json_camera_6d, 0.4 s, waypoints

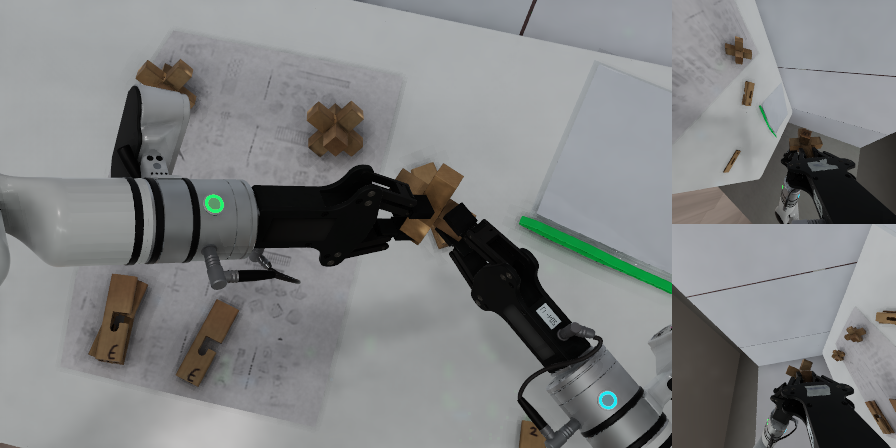R 97 2 700, -62 -76 18, -14 33 93, 19. L 56 -5 681, 88 0 47, 36 -64 -68, 19. Camera 949, 0 -29 -96
{"right": {"position": [0.097, 0.002, 0.700], "rotation": [0.772, -0.554, 0.311, -0.136, 0.335, 0.932], "gripper": 0.019}, "left": {"position": [0.056, -0.005, 0.681], "rotation": [-0.302, -0.769, 0.563, 0.363, -0.639, -0.678], "gripper": 0.019}}

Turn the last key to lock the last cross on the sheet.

{"right": {"position": [0.099, 0.000, 0.701], "rotation": [0.728, -0.451, 0.516, -0.265, 0.509, 0.819], "gripper": 0.000}, "left": {"position": [0.053, 0.000, 0.689], "rotation": [-0.247, -0.865, 0.436, 0.255, -0.492, -0.832], "gripper": 0.000}}
